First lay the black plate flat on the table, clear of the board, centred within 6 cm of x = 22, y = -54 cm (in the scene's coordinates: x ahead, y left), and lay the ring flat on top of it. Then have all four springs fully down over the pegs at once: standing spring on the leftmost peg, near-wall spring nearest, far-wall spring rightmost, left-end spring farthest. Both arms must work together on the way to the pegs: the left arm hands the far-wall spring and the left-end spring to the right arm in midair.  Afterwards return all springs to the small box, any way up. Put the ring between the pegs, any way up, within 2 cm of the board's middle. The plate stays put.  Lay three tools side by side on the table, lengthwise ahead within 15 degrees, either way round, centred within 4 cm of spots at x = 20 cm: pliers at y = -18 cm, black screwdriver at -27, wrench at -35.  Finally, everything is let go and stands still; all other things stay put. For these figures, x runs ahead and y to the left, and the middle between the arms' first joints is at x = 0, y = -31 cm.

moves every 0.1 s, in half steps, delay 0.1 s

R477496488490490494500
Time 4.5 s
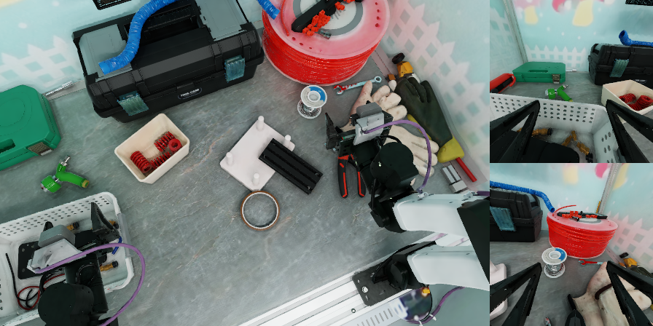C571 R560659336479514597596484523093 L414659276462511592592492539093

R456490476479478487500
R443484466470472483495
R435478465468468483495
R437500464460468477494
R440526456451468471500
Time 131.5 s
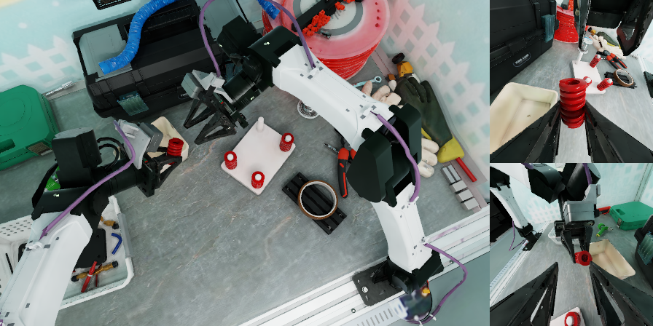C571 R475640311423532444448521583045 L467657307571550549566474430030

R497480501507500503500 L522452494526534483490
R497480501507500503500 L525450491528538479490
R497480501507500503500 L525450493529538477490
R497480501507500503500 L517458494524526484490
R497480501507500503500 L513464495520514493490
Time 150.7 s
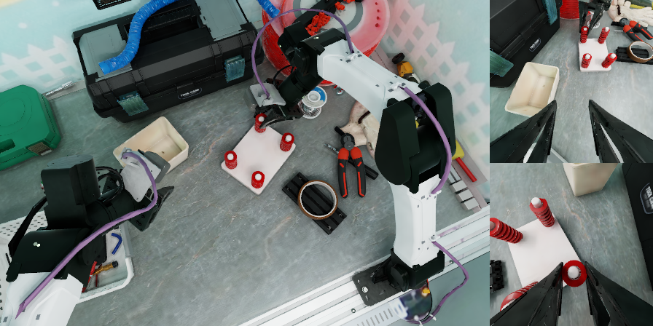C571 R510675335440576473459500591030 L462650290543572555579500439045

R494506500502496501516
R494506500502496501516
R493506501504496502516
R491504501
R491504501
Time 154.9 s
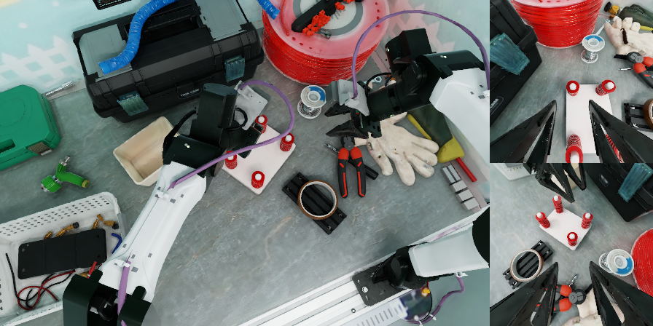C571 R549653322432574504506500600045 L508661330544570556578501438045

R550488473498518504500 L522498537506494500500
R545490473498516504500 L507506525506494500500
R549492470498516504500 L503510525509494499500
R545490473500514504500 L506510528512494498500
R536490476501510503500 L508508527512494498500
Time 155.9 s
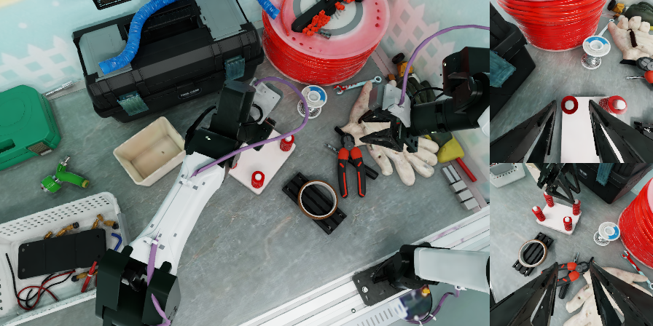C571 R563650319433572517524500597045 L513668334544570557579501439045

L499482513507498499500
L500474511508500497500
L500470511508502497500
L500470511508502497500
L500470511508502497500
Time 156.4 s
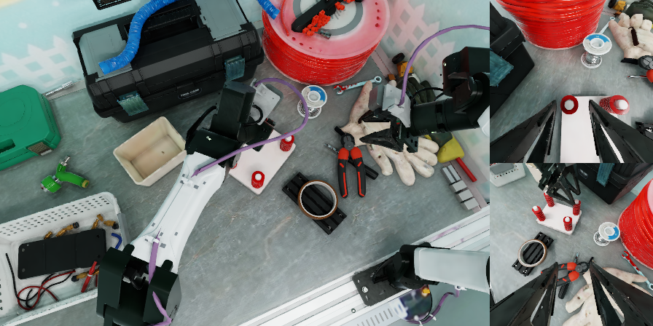C571 R563650319433572517523499597045 L513669334544570557579501438045

L500470511508500497500
L500470511508500497500
L502472512508500497500
L502472512508500497500
L500472511510500497500
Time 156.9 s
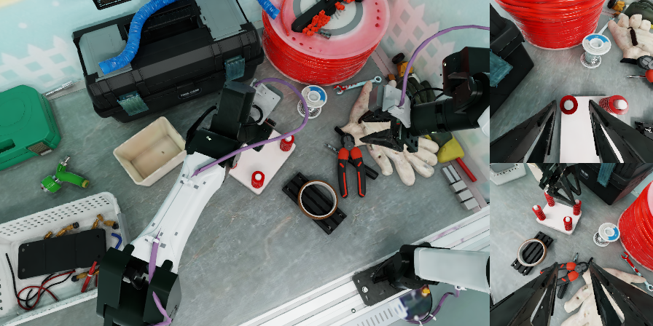C571 R563650319433572517523499597045 L513669334544570556579500438045

L500472511510500497500
L500472511508500497500
L500472511508500497500
L500472511508500497500
L501472509508500497500
L501472509507500499500
L501472509507500499500
L493502517503500499500
L486532523499498502500
L486544524497498503500
L487542521
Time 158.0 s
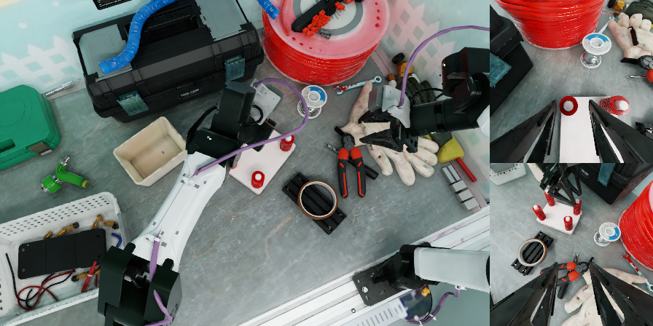C571 R563650318433572516523499597045 L513672335544571555579500438045

L488526519499498502500
L486500518
L488488519
L488490519504498500500
L488492519
L486494518
L487496516
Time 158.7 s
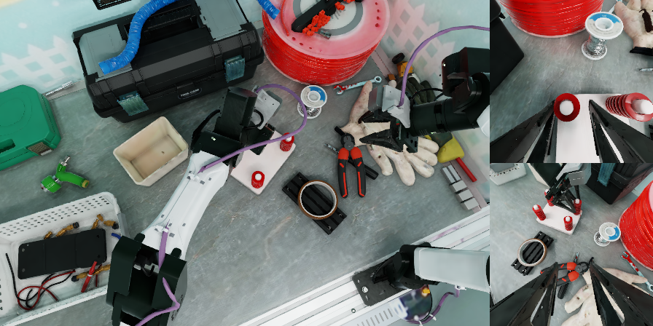C571 R563650318433572516523499597045 L513678335543573553579499438045

L487498516504498502500
L487500516
L488496514
L490490513
L490488513504498500471
L488488513504498500471
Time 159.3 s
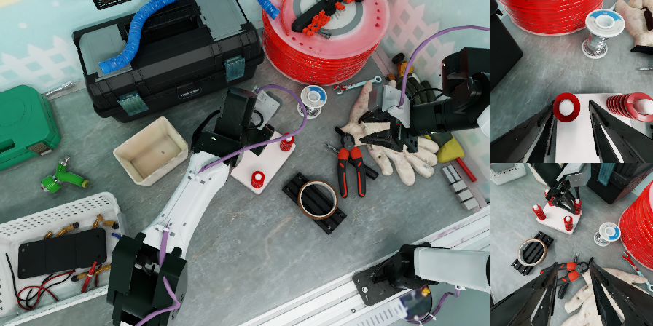C571 R563650318433572516523499597045 L513679335543573553579499438036

L490488513503498499480
L491488511503498499488
L491488511503498499488
L491488511504498500487
L491488511
L491488511
L488470514
L485452515507498499490
L484444513507498499490
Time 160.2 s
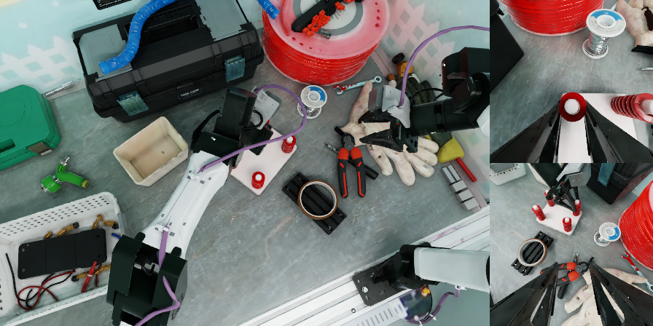C571 R563650318433572516523499597045 L513679335542574553579499438030

L482438512507498499490
L485418511507498499490
L485398509507498499490
L487394512505498498490
L487400510504500500490
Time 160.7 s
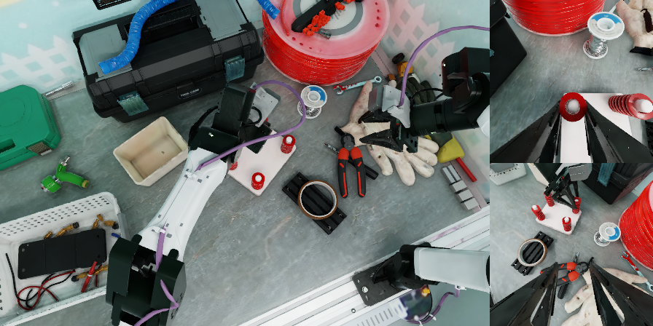C571 R563650318433572516523499597045 L512674335542575551579498439030

L490372509516500493490
L492350510526500489490
L491380507523500490490
L491390505522500494490
L491404505520500493490
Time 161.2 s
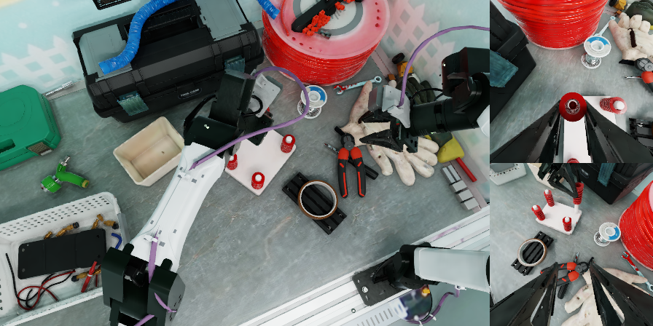C571 R563650318433572516523499597045 L512663335543573554579499439030

L491422507515500495490
L491434505515500495490
L491434507515500495490
L493434508515500495490
L493432508515500495490
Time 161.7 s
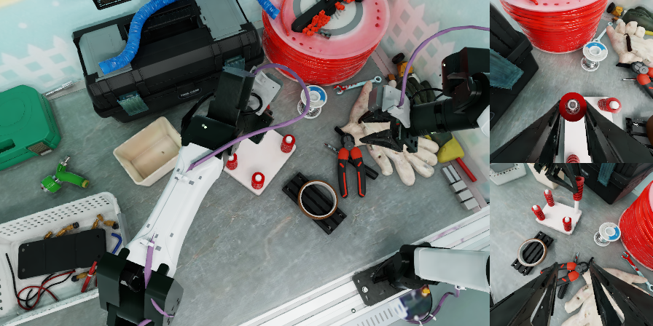C571 R563650318433572516523499597045 L512662335543572554579499439030

L493432508515500495490
L493432508515500495490
L493432508515500495490
L493432508515500495490
L493432508515500495490
L495438507515500495490
L498456506510500497490
L502482505505500498490
L503508503
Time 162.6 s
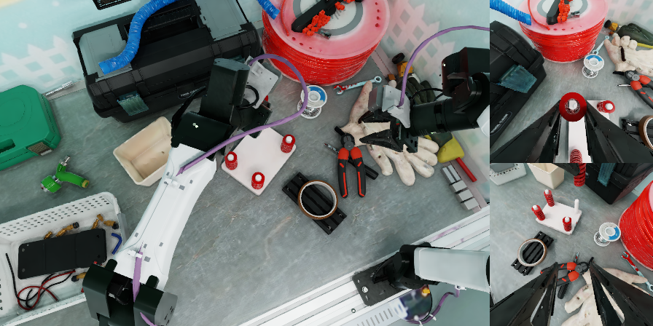C571 R563650318433572516523499597045 L511651336544567559579501439030

L505516504
L505516504
L505516504
L505516504
L505516504
L505516504
L505516504
L505514504
L505514504
L475508498499502502490
L447502493499504502490
L419498486501506503490
L427490488
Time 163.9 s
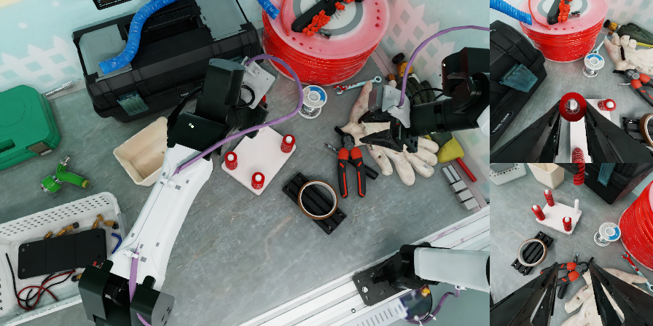C571 R563650318433572516523499597045 L506654335545569557579500438030

L428480486503504503490
L437482481502508505490
L430500469497510507490
L449510471493508506490
L438514472493506508490
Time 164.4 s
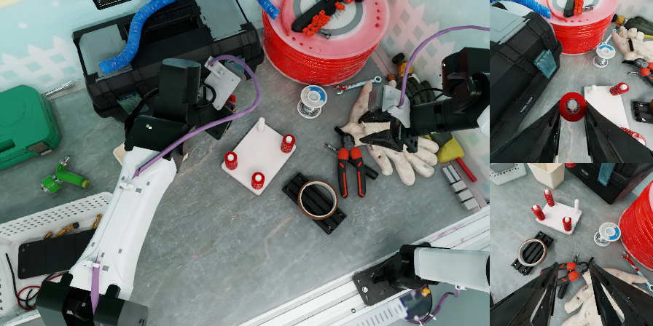C571 R563650318433572516523499597045 L490650333543569559578503438030

L431516472493508508490
L424518463490510509490
L412516462490508509490
L409514463490508509490
L413516460490508509490
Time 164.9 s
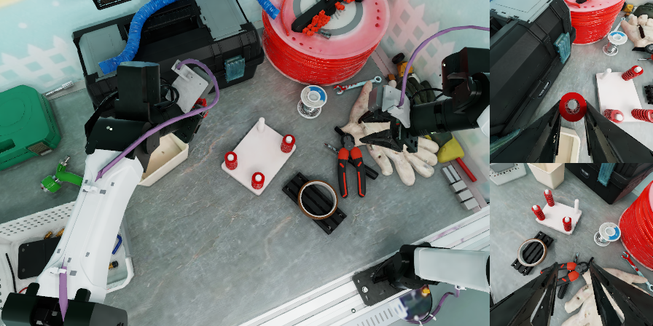C571 R563650318433572516523499597045 L474650332540571558578506438030

L418512462490510509490
L420508463492510510490
L421502466492510510490
L449498471493510506490
L472518478497510503490
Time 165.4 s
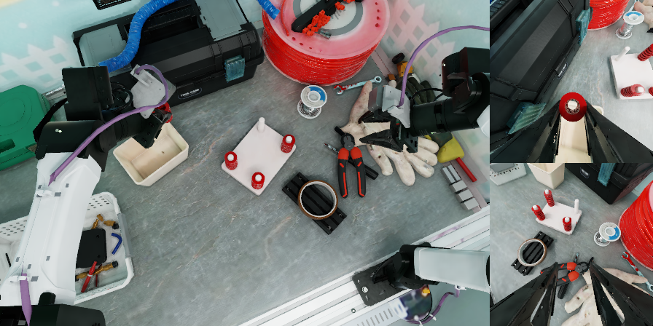C571 R563650318433572516523499597045 L455652328536574556577510437030

L495530485502510501490
L503542488502508501490
L507540488500506500490
L505536493
L503530497498504499490
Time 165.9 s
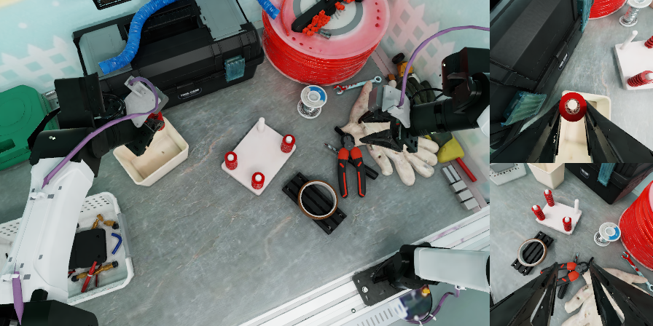C571 R563650318433572516523499597045 L454657327537574556575512435030

L504532495494504498490
L505532493493504497490
L505538493491502496490
L505542493489502495490
L501534492489500500490
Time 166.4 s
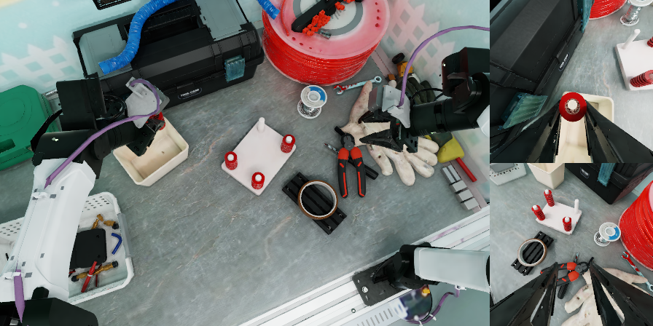C571 R563650318433572516523499597045 L454657328537574557575513435030

L499528491488498502490
L500528489488498502490
L499528491488498502490
L499528491488498502490
L499528491488498502490
L499528491488498502490
L499528491488498502490
L499526491489498500490
L500524494491498501490
L502520496494500500490
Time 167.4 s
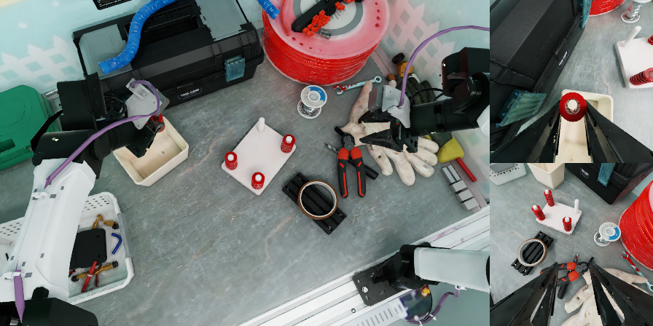C571 R563650318433572516523499597045 L454658327536575555575512435030

L502518501
L504518502
L502518501
L504516502
L504516502
L504516502
L504516502
L504516502
L504516502
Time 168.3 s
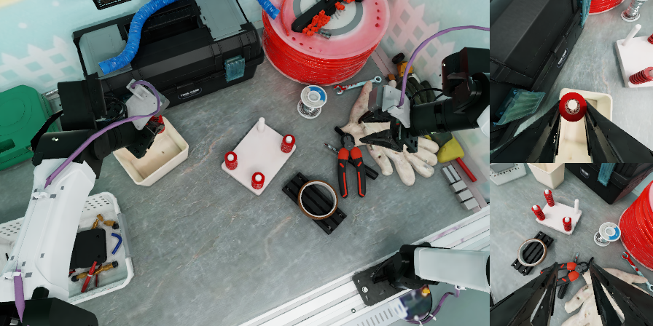C571 R563650318433572516523499597045 L453659326536576554575511435030

L502514501
L502508501
L502506501
L502506501
L502506501
L502506501
L504506502
L502506501
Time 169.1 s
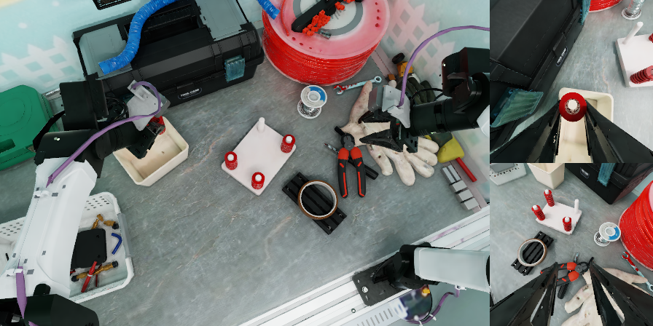C571 R563650318433572516523499597045 L453660326536577553575510435030

hold
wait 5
L500526500494500500490
L500556500487500499490
L501580498482498497490
L500590494480498496490
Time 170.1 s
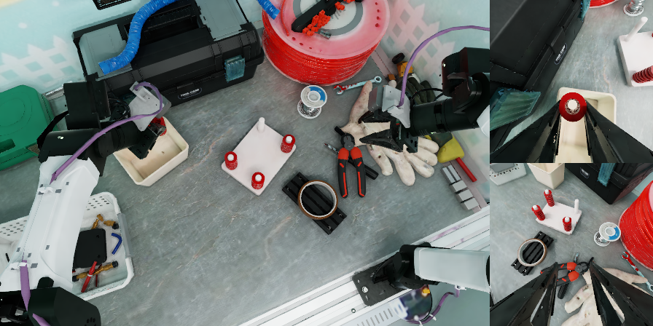C571 R563650318433572516523499597045 L454666327536579550575507434030

L500566494484498498490
L501550492488498497490
L501540492490498498490
L500538494490498498490
L501538492490498498490
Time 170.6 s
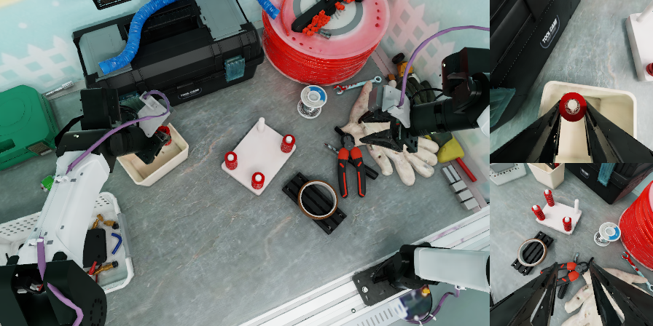C571 R563650318433572516523499597045 L454676326537582544575502434030

L500534494490498498490
L500526494492498499490
L500520494494498498490
L500518494
L500506496
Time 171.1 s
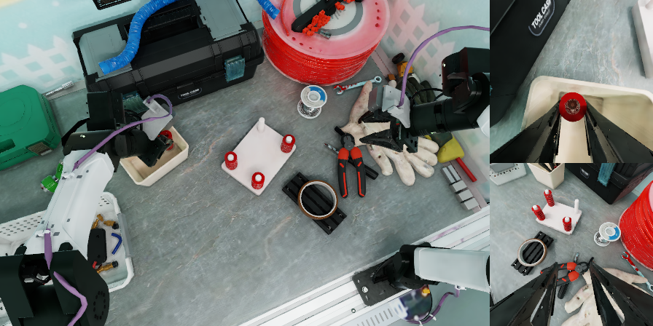C571 R563650318433572516523499597045 L454681326537583541575499434030

L500500496498500499490
L500500496498500499514
L500500496498500499510
L500500496498500499509
L500500496
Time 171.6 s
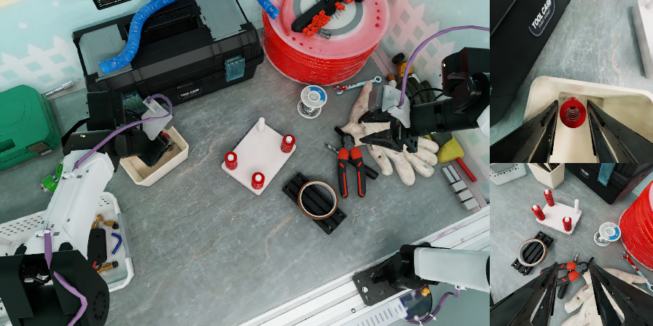C571 R563650318433572516523499597045 L454681326537583541575499434040

L500500496
L500500496
L500502496
L500504494
L500504494
L500504494
L500504494
L500504494
L500504494
L500504494
L500504494
L500502496
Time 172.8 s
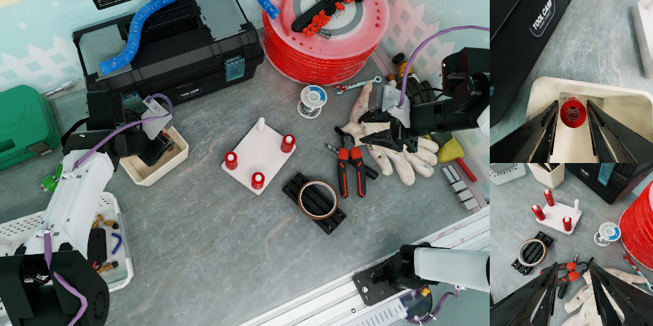C571 R563650318433572516523499597045 L454681326537583541575499434040

L500502496
hold
hold
L501476498
L502452496
L503418497501500503500
